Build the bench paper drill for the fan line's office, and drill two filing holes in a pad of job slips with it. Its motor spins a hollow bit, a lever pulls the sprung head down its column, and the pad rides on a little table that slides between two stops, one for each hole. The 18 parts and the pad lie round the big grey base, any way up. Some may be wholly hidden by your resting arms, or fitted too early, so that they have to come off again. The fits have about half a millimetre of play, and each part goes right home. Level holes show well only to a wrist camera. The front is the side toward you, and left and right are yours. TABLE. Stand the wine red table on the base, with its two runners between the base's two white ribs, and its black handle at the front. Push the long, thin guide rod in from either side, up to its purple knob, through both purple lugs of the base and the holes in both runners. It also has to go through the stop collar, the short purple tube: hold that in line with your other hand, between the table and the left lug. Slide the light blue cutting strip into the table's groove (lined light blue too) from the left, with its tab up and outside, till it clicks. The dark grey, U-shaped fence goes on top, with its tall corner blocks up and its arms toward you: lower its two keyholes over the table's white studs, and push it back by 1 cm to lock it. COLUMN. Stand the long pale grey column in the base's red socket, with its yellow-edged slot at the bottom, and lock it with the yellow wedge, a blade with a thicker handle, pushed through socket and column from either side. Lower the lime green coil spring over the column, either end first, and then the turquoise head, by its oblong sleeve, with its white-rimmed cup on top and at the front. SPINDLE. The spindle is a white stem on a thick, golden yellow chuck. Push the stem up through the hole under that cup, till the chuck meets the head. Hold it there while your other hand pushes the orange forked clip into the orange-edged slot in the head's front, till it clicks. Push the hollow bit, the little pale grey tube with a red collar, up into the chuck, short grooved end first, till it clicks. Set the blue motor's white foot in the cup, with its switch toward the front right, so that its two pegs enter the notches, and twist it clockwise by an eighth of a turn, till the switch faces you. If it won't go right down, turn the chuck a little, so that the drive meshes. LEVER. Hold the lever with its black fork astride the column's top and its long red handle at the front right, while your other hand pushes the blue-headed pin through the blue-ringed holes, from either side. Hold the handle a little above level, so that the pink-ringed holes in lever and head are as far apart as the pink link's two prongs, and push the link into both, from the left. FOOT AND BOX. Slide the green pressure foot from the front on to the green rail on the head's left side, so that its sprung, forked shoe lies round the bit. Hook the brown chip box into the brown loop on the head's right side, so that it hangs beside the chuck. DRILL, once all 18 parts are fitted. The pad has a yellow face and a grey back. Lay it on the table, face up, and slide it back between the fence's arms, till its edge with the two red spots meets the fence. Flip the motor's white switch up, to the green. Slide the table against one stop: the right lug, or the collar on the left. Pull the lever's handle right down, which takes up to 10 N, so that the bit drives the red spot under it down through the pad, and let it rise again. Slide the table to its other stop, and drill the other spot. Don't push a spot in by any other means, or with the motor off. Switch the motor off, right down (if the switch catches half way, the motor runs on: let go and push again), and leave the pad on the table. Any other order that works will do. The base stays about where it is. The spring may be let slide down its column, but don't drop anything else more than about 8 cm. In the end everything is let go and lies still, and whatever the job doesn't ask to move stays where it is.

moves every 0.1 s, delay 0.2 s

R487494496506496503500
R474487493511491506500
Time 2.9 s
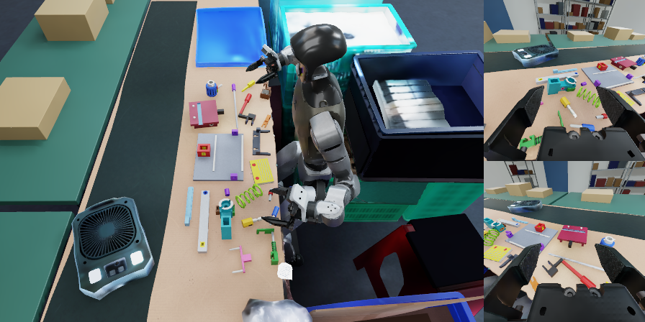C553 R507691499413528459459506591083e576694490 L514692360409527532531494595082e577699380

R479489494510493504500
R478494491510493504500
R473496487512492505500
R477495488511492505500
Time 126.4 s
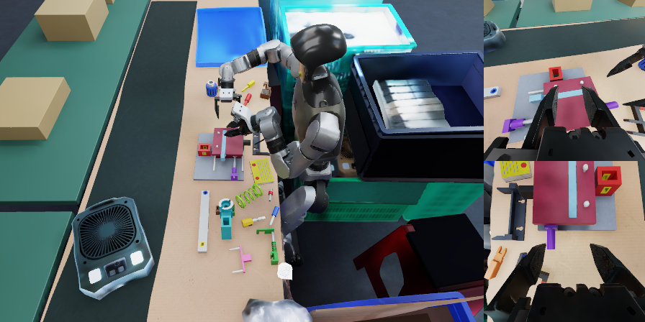C553 R487721471499583444400501503069e529667507 L482705445417552520524500597035e534703400

R504501499 L489497509496510505500e491495498
L486496507495510506500
L489497504496507504500
L489499504495508504500
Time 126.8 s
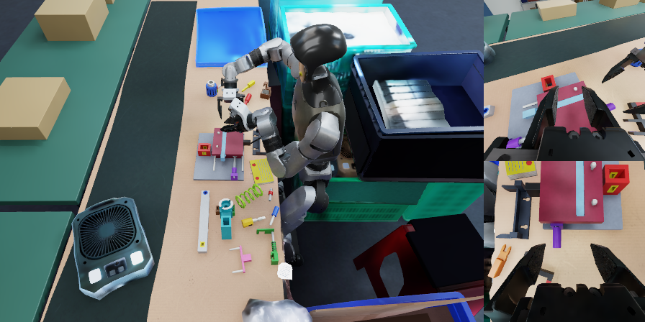C553 R488721471499582443400501502069e531667508 L479704450418548530537505593035e530701399

L488499506494511505500
L488499505494510506500
L487500505493512505500
L485500505492514506500
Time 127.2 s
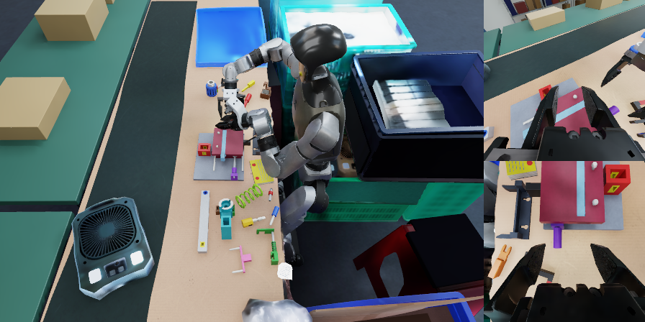C553 R489721472500582443400501502069e531667508 L475703452420546538548514586035e524697396

L483501501490515506505
L484503500489516505505
L484504496488516504500
L485505494487515503500
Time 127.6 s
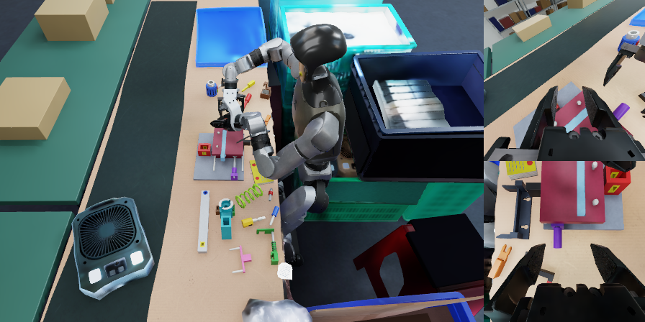C553 R489721472500582443400501502069e531667508 L471704454426547549564526572039e518691392

L486505491487514502500
L485505487487512502500
L487502489491508502500
L488501488492506501500
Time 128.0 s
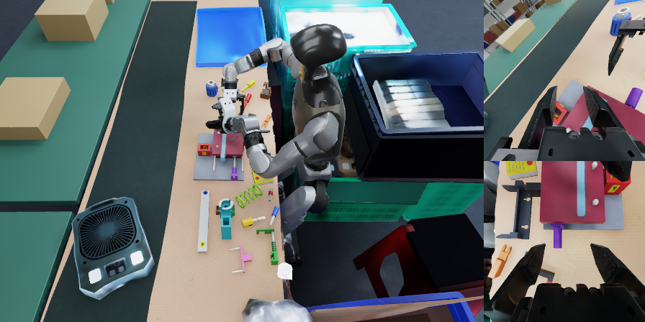C553 R489721472500582443400501502069e531667508 L468708453436555554577537552039e514683387

L488501486492506501500
L486500483490506501500
L487500483491506501500
L487499482491505500500
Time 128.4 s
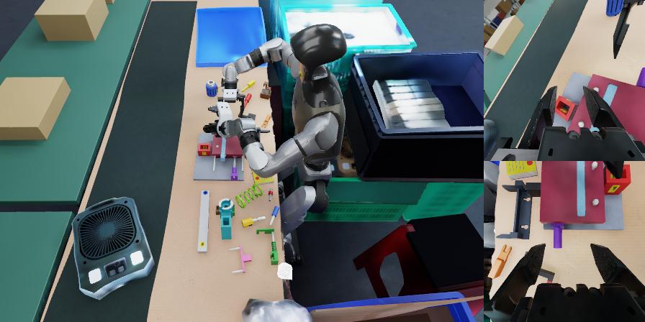C553 R489721472500582443400501502069e531667508 L467711449443562554582542539039e511678384

L487499481491504500500
L487497484492503501500
L487497483493503501505
L487496482493502500505
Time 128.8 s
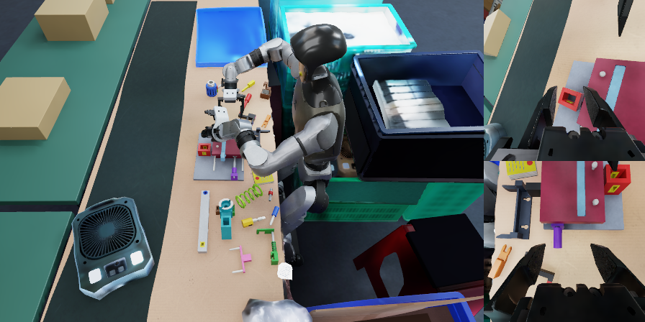C553 R489721472500582443400501502069e531667508 L466713444450570550586543526039e510673383

L487496481493502500500
L488496481493502500500
L488495484495501501500
L488493484495500501500
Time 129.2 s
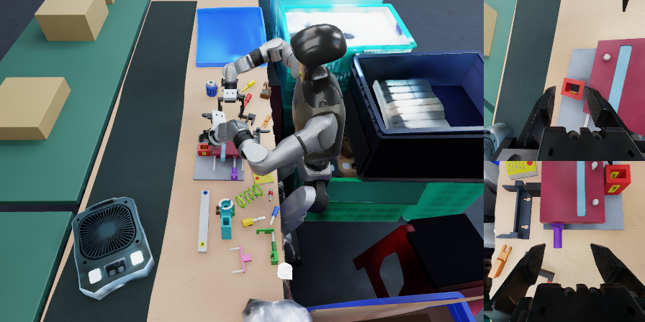C553 R489721472500582443400501502069e531667508 L465716439455577546589542516044e510670382

L488493483494500501500
L487493481494500501500
L487493480494500501500
L487493480494500500500
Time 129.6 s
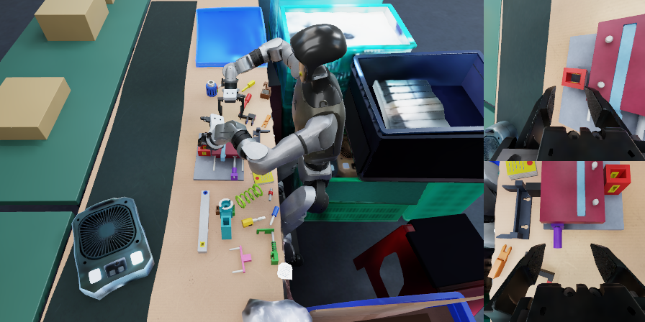C553 R489721472500582443400501502069e531667508 L464717434459582541591541510044e509667381

L488492486496500501500
L489492486496499501500
L489491483495499501500
L488491480494499501500
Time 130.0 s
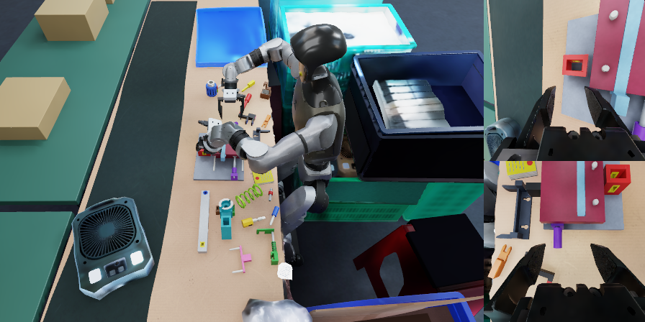C553 R489721472500582443400501502069e531667508 L464718430463586536592538505044e509665380

L488492480494499501500
L489492480494499500500
L489491482496498501500
L489491482496498501500
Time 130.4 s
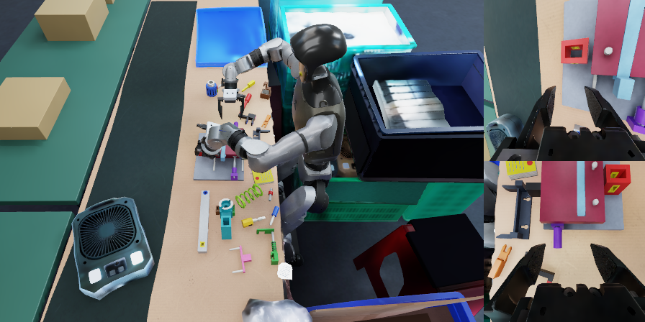C553 R489721472500582443400501502069e531667508 L464719424467590528594535499044e509663380

L489491482495498501500
L489490480495498500500
L489490479495498500500
L490491479495498500500
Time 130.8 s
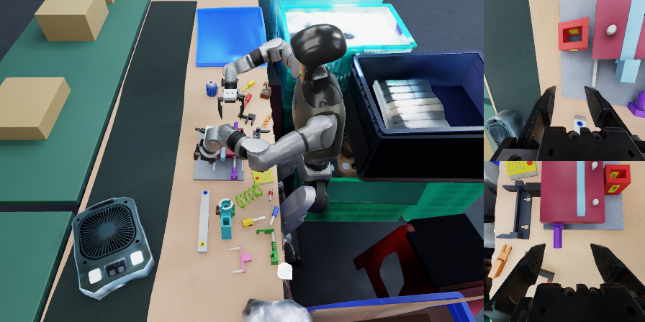C553 R489721472500582443400501502069e531667508 L463719418470593522595531496044e509662380

L490491480494498501500
L490490480494497501500
L490490479495497500500
L491490479495497500500
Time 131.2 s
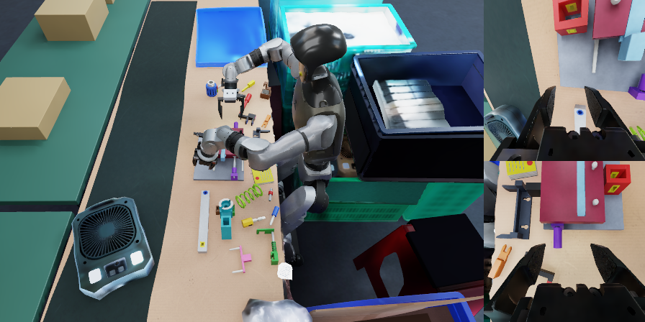C553 R489721472500582443400501502069e531667508 L463720412474596515596527493044e509660379

L491490479495497500500
L491490479495497500500
L491490479495497500500
L491489483496497502500
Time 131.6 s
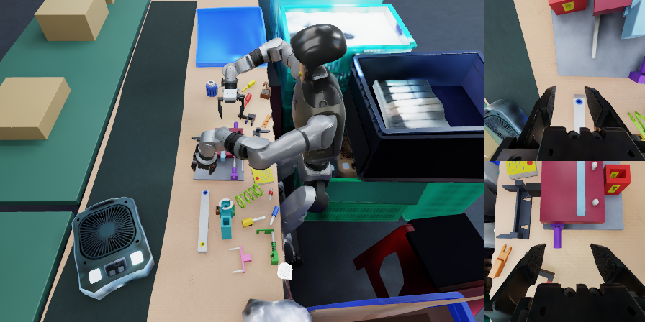C553 R489721472500582443400501502069e531667508 L464720406479597507597522492044e509659379

L491489483496497502500
L492490482496496501500
L493490480496496500500
L493490479495496500500
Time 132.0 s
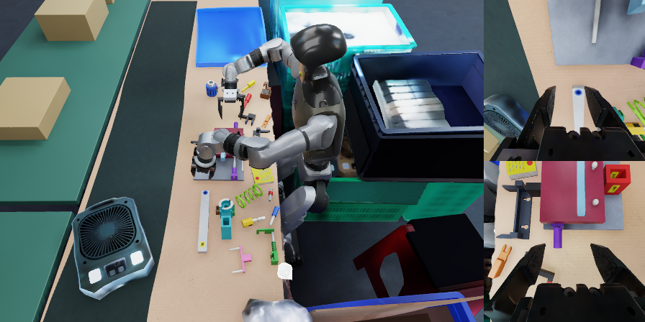C553 R489721472500582443400501502069e531667508 L464720401482598501598518491044e509658379

L493490479495496500500
L492490479495496500500
L492490483496496501500
L493491483496496501500
